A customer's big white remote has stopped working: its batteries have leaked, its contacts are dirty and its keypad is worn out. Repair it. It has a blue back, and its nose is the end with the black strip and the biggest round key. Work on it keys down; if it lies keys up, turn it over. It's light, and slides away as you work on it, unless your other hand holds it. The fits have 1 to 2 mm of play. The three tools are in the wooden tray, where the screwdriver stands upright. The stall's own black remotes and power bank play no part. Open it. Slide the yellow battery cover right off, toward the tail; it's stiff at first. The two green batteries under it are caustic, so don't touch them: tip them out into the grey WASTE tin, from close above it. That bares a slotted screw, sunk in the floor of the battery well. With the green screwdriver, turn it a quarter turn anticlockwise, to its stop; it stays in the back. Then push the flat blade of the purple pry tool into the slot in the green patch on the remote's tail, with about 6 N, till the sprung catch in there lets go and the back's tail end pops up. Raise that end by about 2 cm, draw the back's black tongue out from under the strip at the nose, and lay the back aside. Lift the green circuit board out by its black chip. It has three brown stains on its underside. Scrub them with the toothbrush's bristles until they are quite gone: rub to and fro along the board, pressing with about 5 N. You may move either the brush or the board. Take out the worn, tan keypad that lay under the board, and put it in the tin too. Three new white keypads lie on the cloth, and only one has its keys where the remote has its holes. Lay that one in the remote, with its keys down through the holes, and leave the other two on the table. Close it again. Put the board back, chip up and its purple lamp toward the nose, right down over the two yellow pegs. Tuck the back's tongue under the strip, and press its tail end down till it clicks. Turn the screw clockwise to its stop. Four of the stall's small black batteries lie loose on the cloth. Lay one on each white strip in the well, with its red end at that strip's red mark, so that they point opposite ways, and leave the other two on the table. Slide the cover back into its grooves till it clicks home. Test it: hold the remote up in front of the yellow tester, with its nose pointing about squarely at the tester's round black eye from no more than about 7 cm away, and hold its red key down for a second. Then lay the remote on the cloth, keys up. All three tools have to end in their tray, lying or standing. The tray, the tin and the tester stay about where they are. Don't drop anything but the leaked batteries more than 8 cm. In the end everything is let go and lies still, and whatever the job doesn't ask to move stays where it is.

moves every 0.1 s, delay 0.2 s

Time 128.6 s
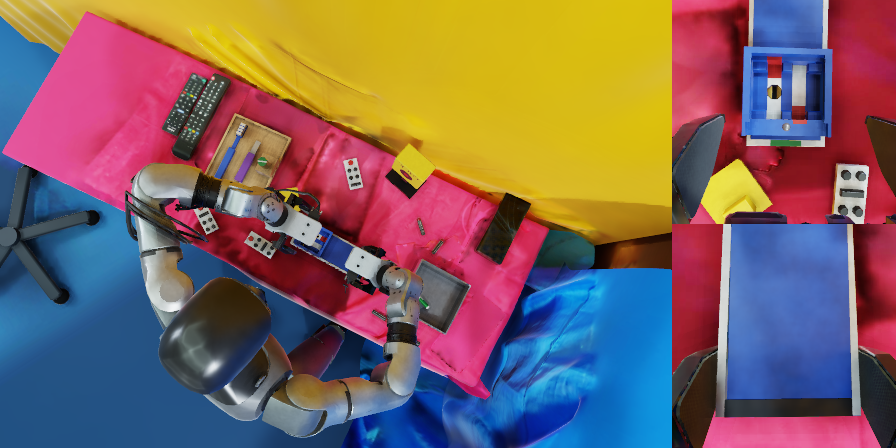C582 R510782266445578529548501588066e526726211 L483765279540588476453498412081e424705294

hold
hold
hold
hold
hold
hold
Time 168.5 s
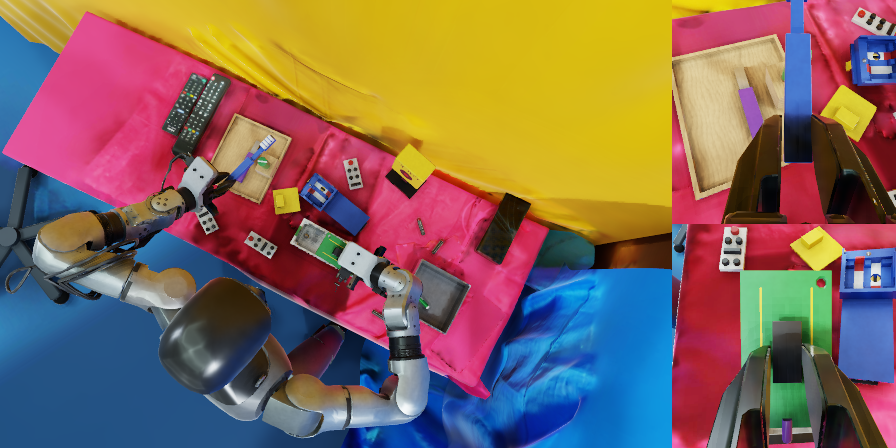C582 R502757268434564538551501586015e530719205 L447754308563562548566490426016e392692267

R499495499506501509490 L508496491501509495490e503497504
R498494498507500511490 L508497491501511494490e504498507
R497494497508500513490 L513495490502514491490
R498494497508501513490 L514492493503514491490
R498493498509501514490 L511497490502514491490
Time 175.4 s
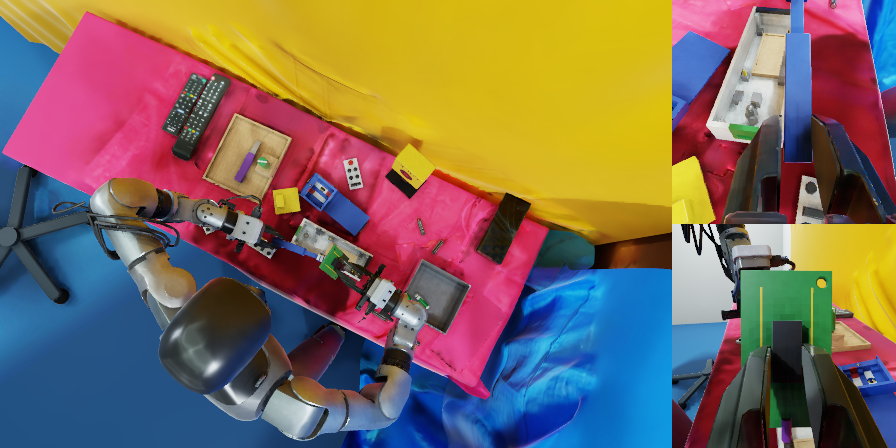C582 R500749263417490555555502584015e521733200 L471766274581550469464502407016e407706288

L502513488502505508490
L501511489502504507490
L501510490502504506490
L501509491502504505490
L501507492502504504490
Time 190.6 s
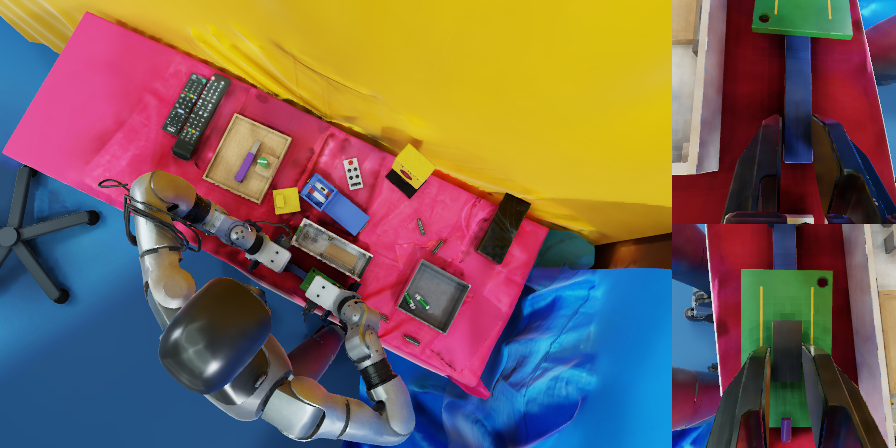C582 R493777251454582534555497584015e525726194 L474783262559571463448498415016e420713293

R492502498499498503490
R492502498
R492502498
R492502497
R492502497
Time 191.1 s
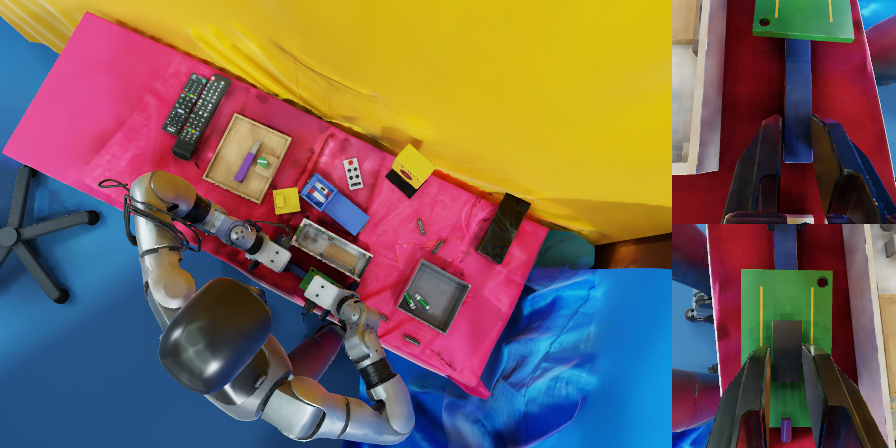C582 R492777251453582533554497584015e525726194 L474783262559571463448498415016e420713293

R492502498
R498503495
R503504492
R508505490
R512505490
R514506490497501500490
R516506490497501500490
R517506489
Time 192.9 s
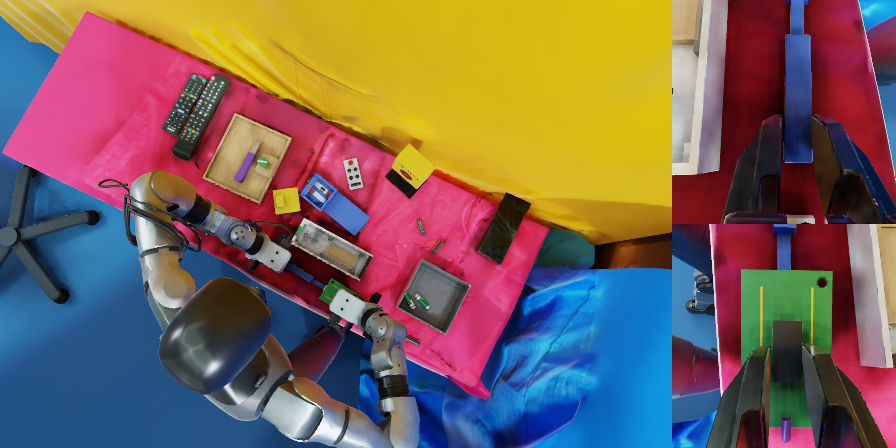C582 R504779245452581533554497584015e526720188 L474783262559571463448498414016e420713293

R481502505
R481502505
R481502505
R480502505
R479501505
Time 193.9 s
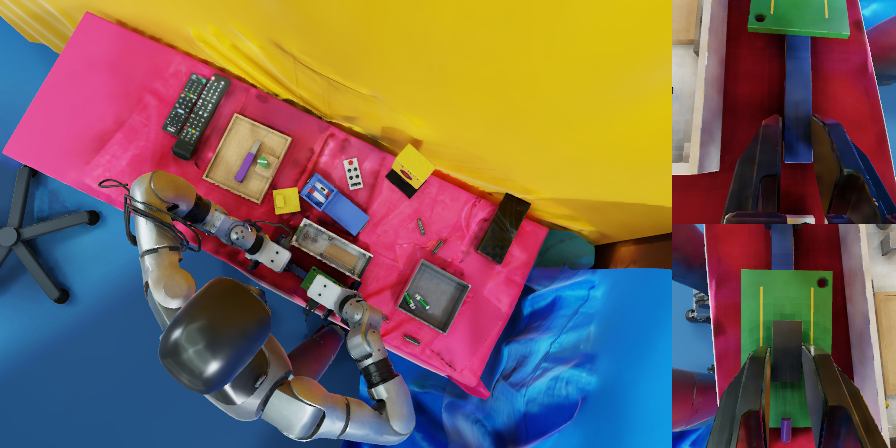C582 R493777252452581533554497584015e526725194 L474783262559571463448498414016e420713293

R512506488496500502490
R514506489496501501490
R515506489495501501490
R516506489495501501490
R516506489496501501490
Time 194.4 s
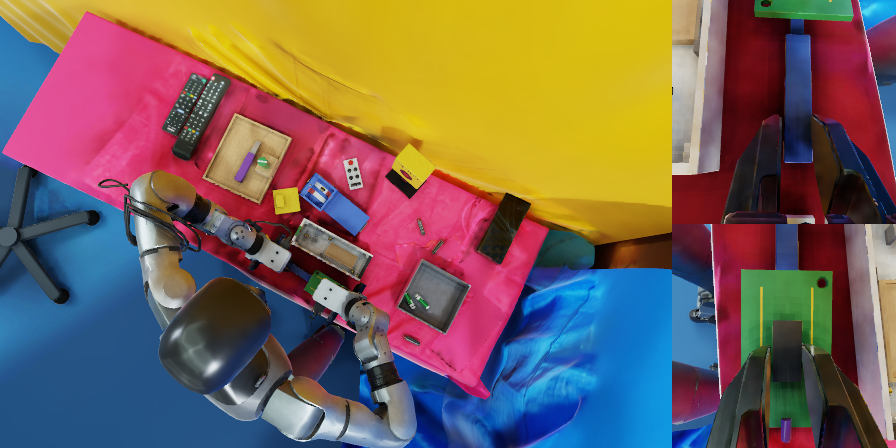C582 R497778249450580532552499585015e526724192 L474783262559571463448498414016e420713293

R516506489496501501490
R516506489496501501490
R517506489496501501490
R516506489496501501490
R507504491496501500490
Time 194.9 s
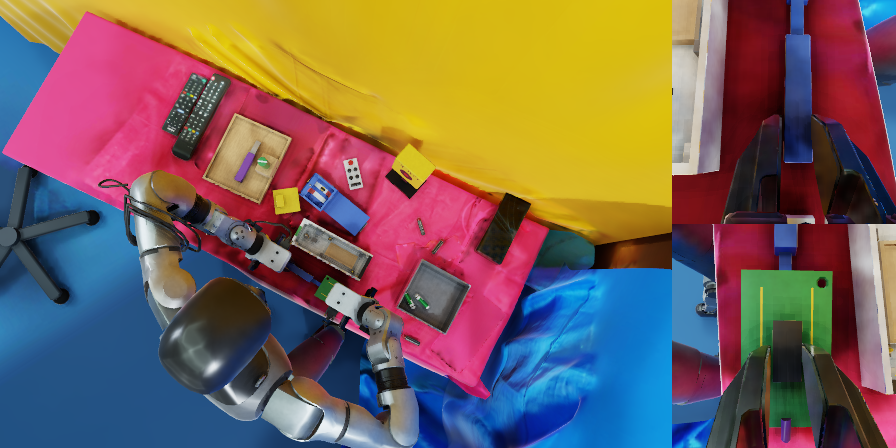C582 R502779246448580530552502586015e526722191 L474783262559571463448498414016e420713293

R498503494497501500490
R490502498
R486502501
R482501504
R479501506
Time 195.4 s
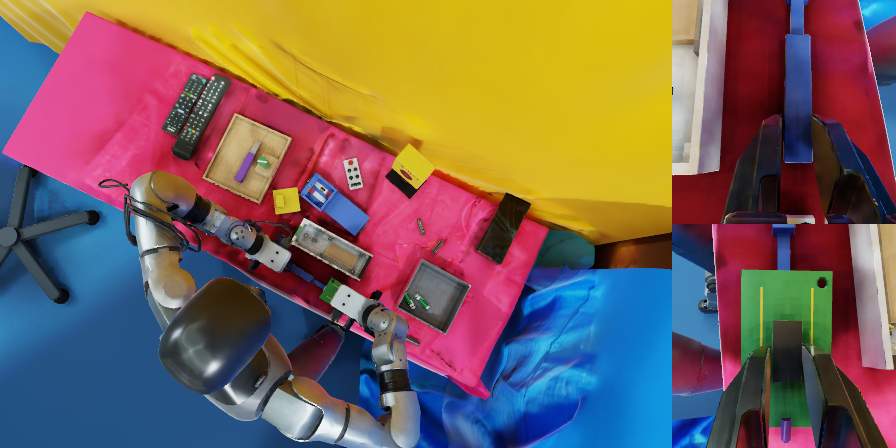C582 R504779245449581529553503585015e526721190 L474783262559571463448498414016e420713293

R481501505
R481501505
R481501505
R479501506
R480501505
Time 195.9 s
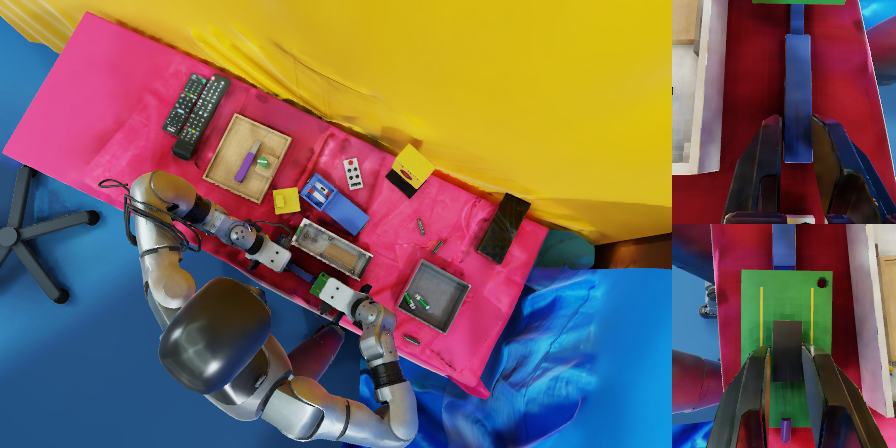C582 R498778249449581529553504584015e526723193 L474783262559571463448498414016e420713293

R480501505
R489502499
R499504493
R507505489
R511506488498500500490
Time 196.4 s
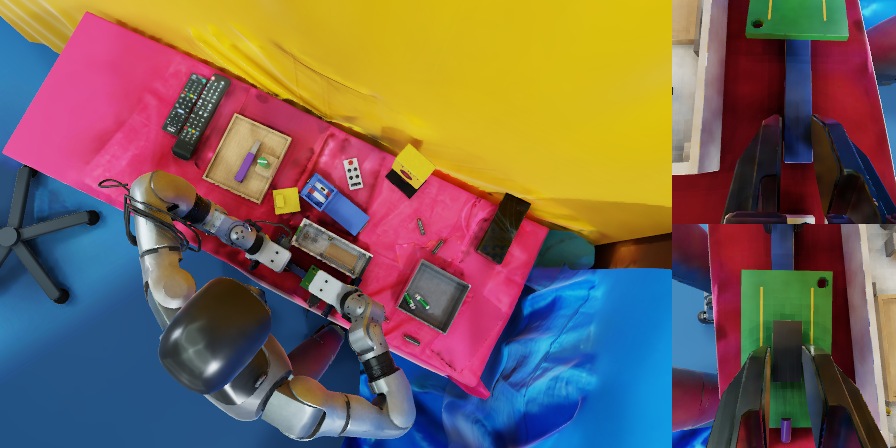C582 R493777252449581529553503585015e526726197 L474783262559571463448498414016e420713293

R514506488
R515506488
R516506488499501500490
R515506489
R515506488
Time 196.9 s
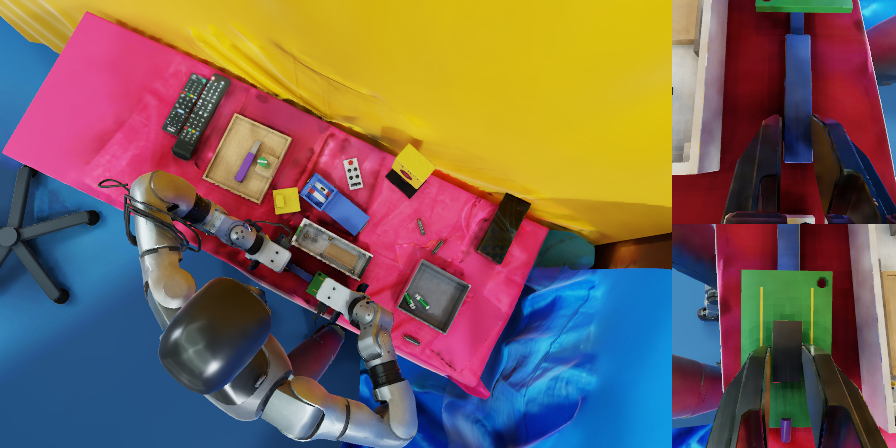C582 R497778249448580529552502586015e526723193 L474783262559571463448498414016e420713293

R516506488
R517505488498501499490
R515505489
R505504491
R496503494
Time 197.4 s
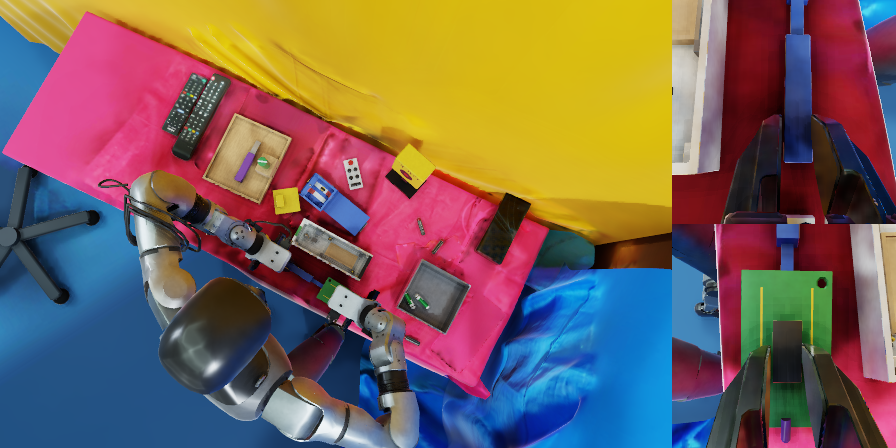C582 R503779245448580530552501585015e526721189 L474783262559571463448498414016e420713293

R490502498
R485502501
R482502504
R480501505
R481501505
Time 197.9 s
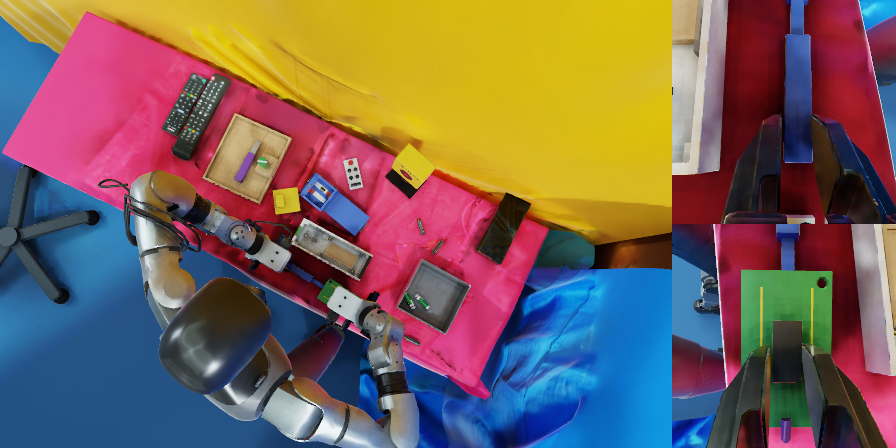C582 R502779245450581531553501585015e526721189 L474783262559571463448498414016e420713293

R481501505
R481501505
R480501506
R480501505
R480501505
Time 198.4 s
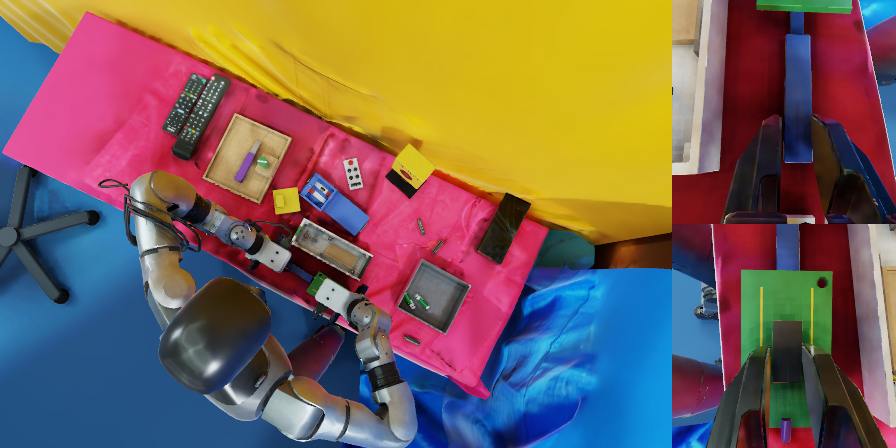C582 R495778249451581530554501584015e526724193 L474783262559571463448498414016e420713293

R490503499499500501490
R500504494
R508505490
R511506489498500500490
R514506489
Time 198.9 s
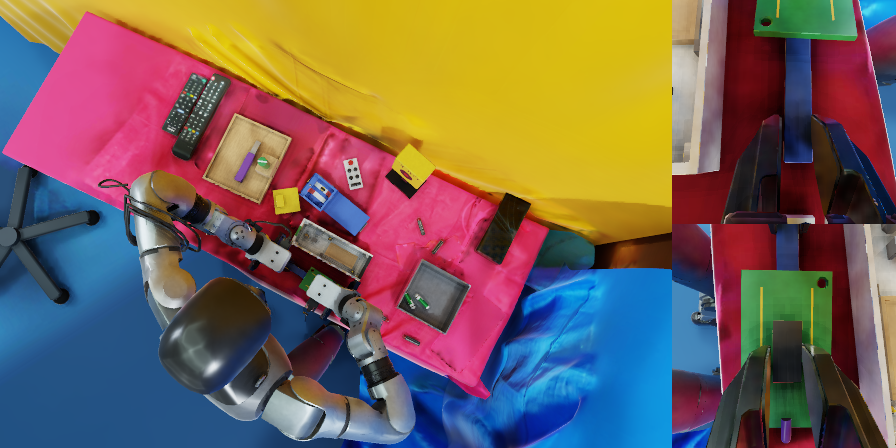C582 R493777251450581532553500585015e526725194 L474783262559571463448498414016e420713293

R516506489499501499490
R517506488
R516506489
R516506490
R517506490
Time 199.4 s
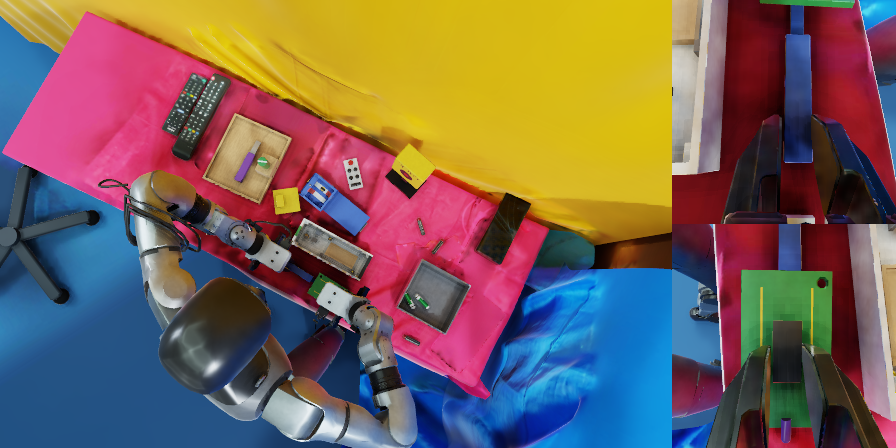C582 R498778247450580533553498585015e526722190 L474783262559571463448498414016e420713293

R518506489499501499490
R516506489
R506504492
R498504494
R491503498497501499490
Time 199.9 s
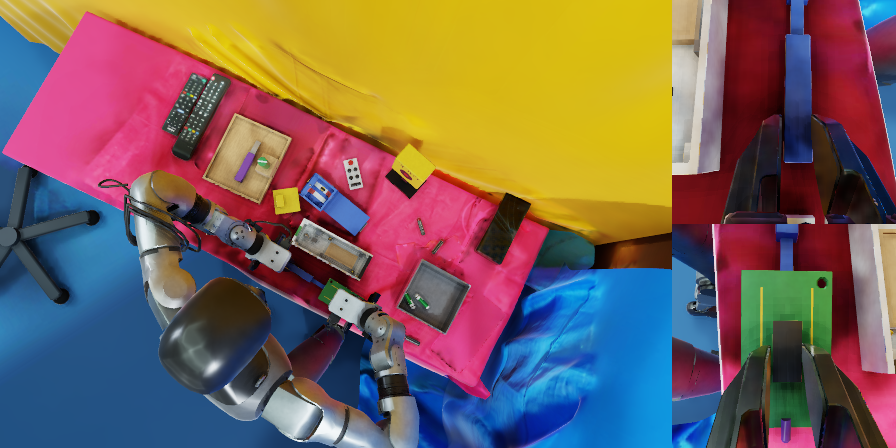C582 R504779245450580534552497585015e526720188 L474783262559571463448498414016e420713293

R487502501
R483502504
R480502505
R481502505
R481502505
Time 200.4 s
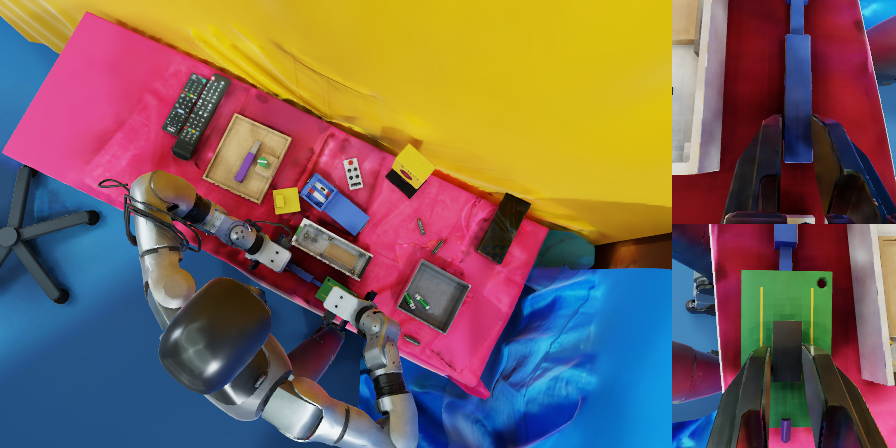C582 R500778247452581533554497584015e526721189 L474783262559571463448498414016e420713293

R480502505
R480502505
R479502504
R480502504
R490503499498500502490
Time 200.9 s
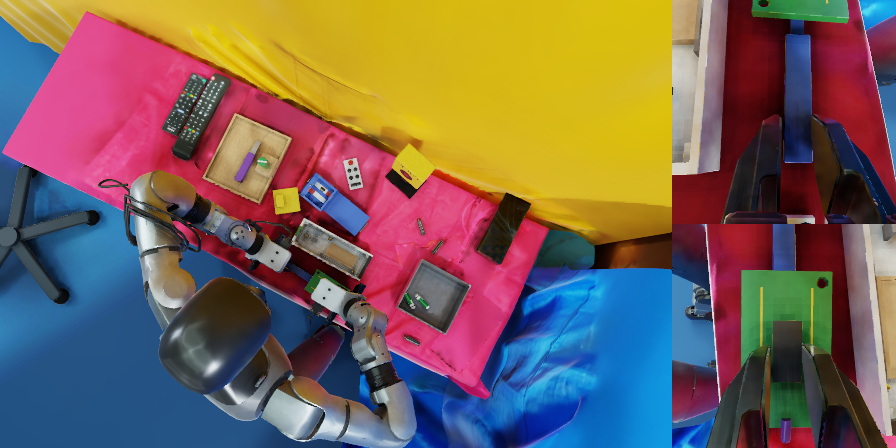C582 R495777250453582533554497584015e526724193 L474783262559571463448498414016e420713293

R500504494497499503490
R507505490497499503490
R512506489496500502490
R514506489496501501490
R516506489495501501490
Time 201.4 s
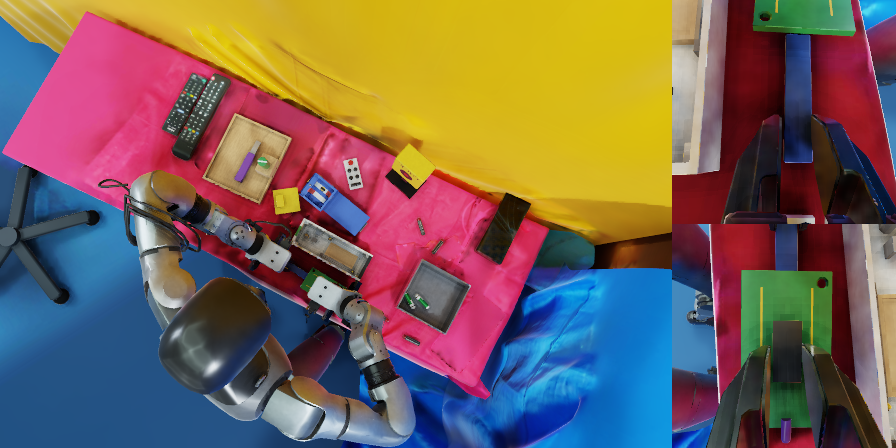C582 R494777251450580533552497585015e526725194 L474783262559571463448498414016e420713293

R517507489495501501490
R516506489496501501490
R516506489496501501490
R517506489496501501490
R518506489496501501490
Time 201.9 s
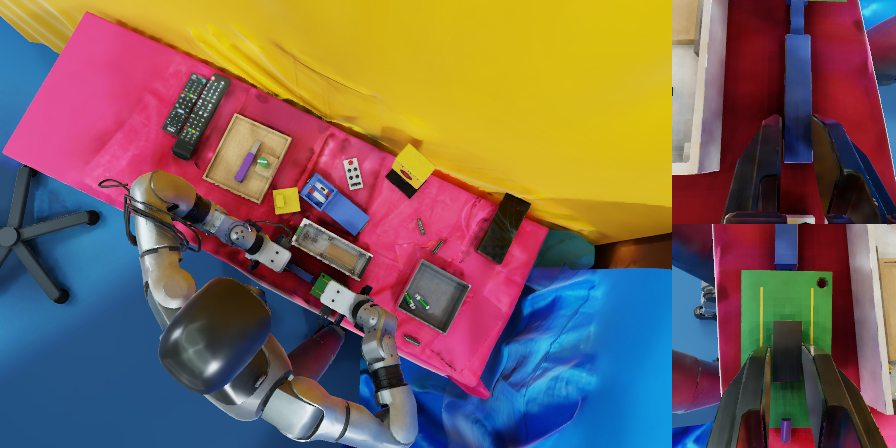C582 R499778248449580531552501585015e526723191 L474783262559571463448498414016e420713293

R517506490496501501490
R507504493496501501490
R498503495497501500490
R492502499497502500490
R488502502
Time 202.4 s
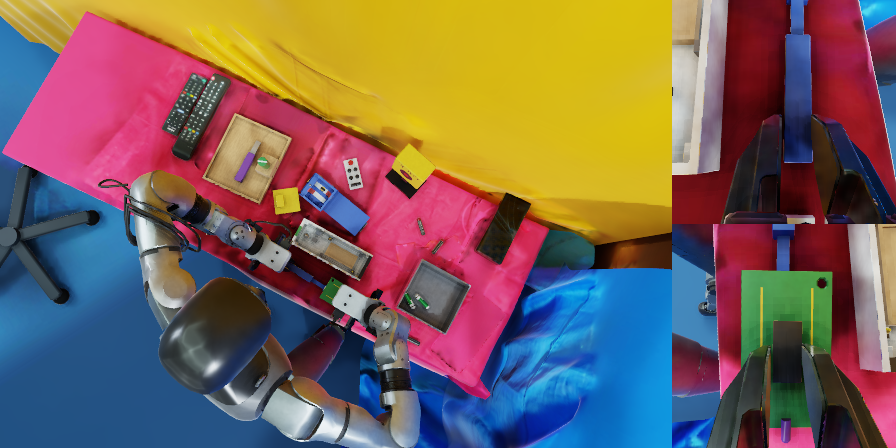C582 R504779246448580529552503585015e526721190 L474783262559571463448498414016e420713293

R485502503
R483502504
R484502503
R484502502
R487502501
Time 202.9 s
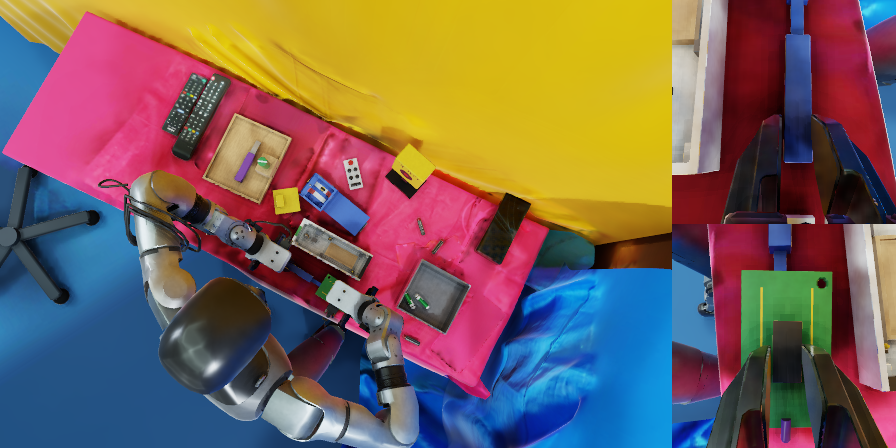C582 R501778247449581529554504584015e526722192 L474783262559571463448498414016e420713293

R487503501
R487502501
R487502501
R487503500
R487503500
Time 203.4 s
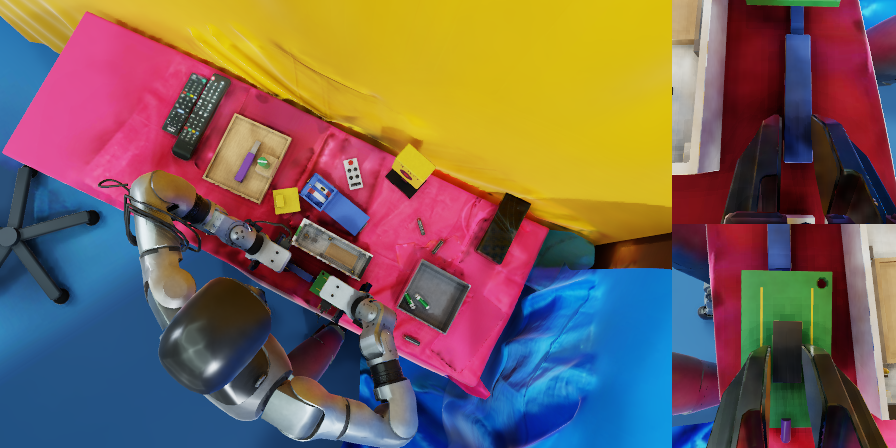C582 R498778250450581529554504584015e526724194 L474783262559571463448498414016e420713293

R488503499
R489502499
R489502499
R488502500498498502490
R488503500498498502490
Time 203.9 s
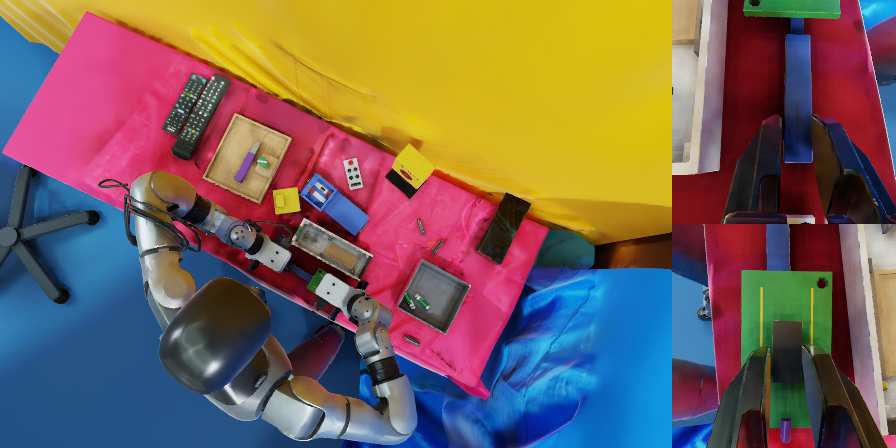C582 R496778251450582529554503584015e526725195 L474783262559571463448498414016e420713293

R488503499
R488503499
R488502499
R488502499
R488502499
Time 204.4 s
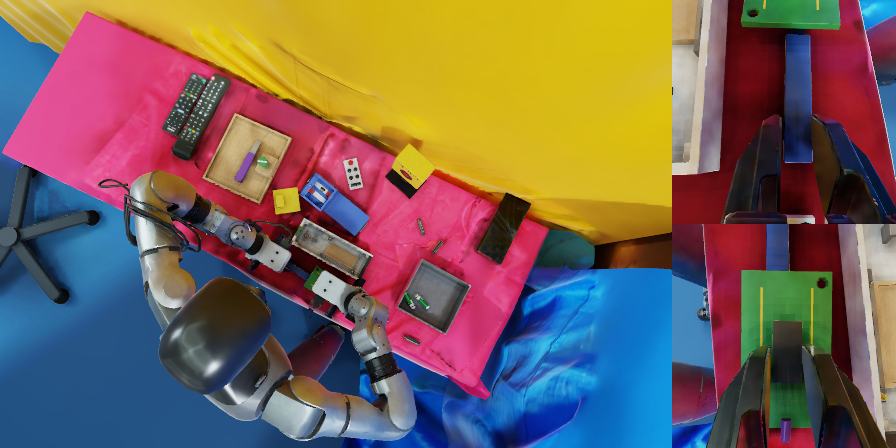C582 R495778252450582528554504584015e526725197 L474783262559571463448498414016e420713293

R487502499
R489502498
R491502497
R491502497499498502490
R491503497499498502490
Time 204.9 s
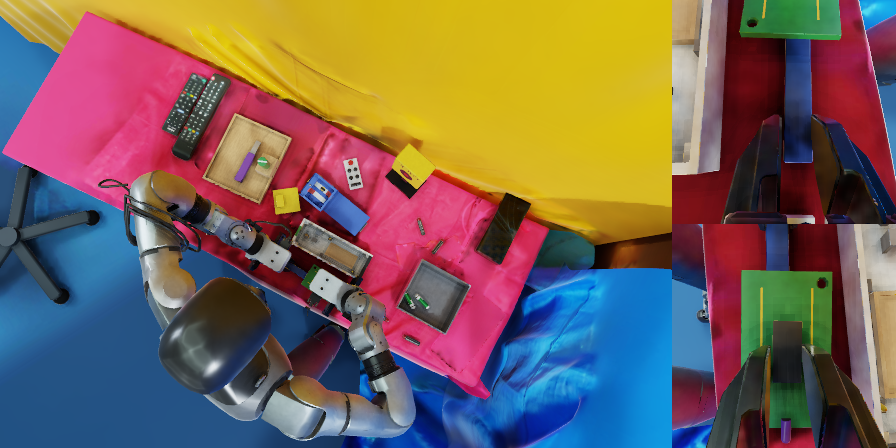C582 R494777253451582529554503584015e526726198 L474783262559571463448498414016e420713293

R491503497499498502490
R491502497499498503490
R492502497499499503490
R491502497499499503490
R492503497498499502490
R492503497498499503490
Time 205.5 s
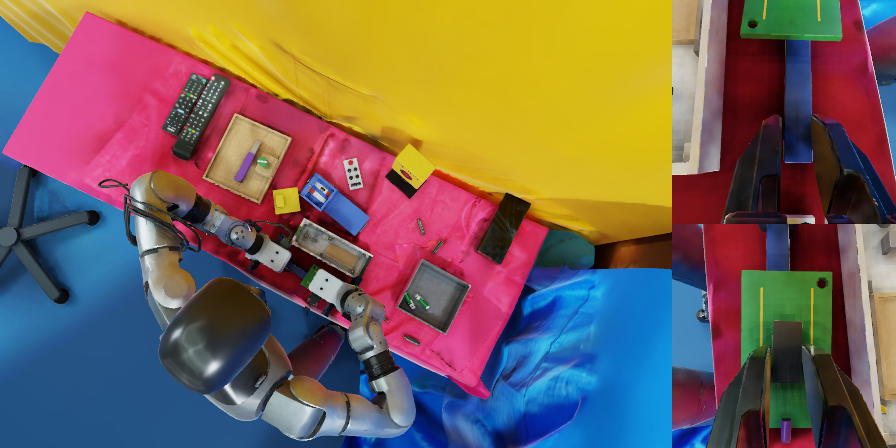C582 R493777253451582529554503584015e526726198 L474783262559571463448498414016e420713293

R492497497499499504490
R493490498501498506490
R494485499502499508490
R497481503505499507490
R497480504505499507490
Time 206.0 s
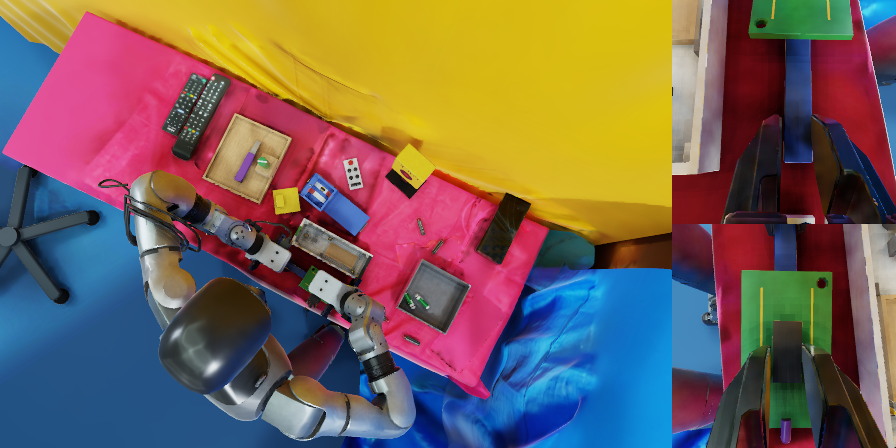C582 R493776252448581528554505584015e526726197 L474783262559571463448498414016e420713293

R497484504504499506490
R499484505506499509490
R500484506508499513490
R503485506509500512490
R502487507508500510490 L499495503499498497490
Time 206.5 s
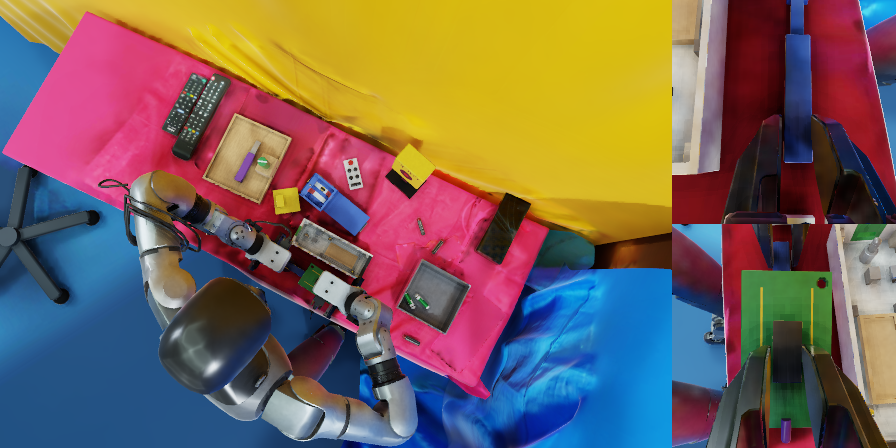C582 R493770253440573533553505584015e526724194 L474783262559571463448498414016e420713293

R501489506507500508490 L498490507498497495490
R501490505506500508490 L498485509497496492490
R500490505506499508490 L501482506496497490490
R500490505506499509490 L501482506496497490490
R499492504505500507490 L502485504497498492490
